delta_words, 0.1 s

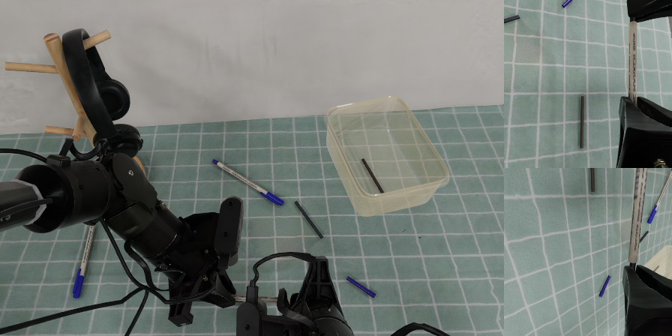R 51 532 179, -4 81 58, 4 -58 81, 4. L -54 537 193, 49 84 -22, -7 -21 -98, 8. Camera 641, -3 80 60, 100 4 0

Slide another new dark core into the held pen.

R right 0 open 16 L right 0 tipaway 0 close 8
